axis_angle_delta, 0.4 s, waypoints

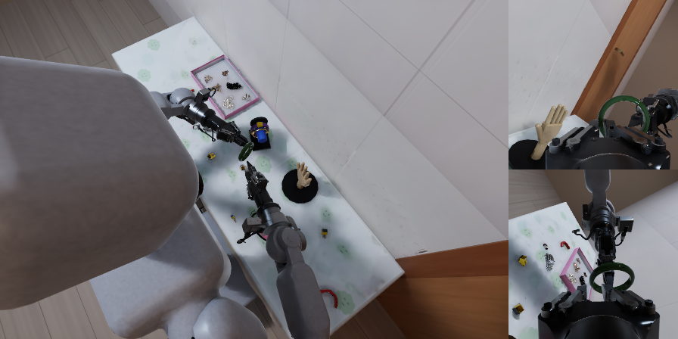R 290 138 251, 22 94 -25, 47 13 87, 21. L 336 193 254, 34 -94 -4, -82 -32 48, 7. Camera 107 -174 1105, 21 31 -93, 83 -56 0

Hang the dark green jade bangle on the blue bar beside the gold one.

right position: 0.7 2.8 -1.2; rotation: -0.39 -0.92 -0.05 1.0; gripper: 2.1
left position: 0.0 0.0 0.0; gripper: 0.0
